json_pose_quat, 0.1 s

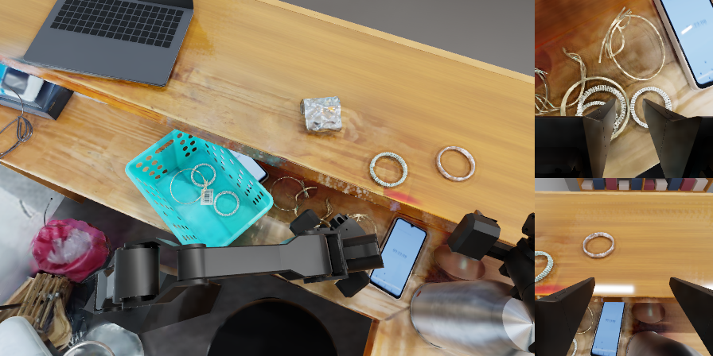R 351 -307 285, 77 1 -64, 2 -100 0, 86. L 264 -95 51, 35 -20 -91, -50 -87 0, 30. Camera 115 3 779, 32 13 -94, 38 -93 0
{"right": {"position": [0.351, -0.307, 0.285], "rotation": [0.004, -0.905, -0.008, -0.425], "gripper": 0.086}, "left": {"position": [0.264, -0.095, 0.051], "rotation": [0.055, 0.946, -0.250, 0.200], "gripper": 0.030}}

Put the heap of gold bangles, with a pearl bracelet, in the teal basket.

{"right": {"position": [0.351, -0.307, 0.286]}, "left": {"position": [0.265, -0.095, 0.048], "rotation": [0.056, 0.946, -0.251, 0.199], "gripper": 0.031}}
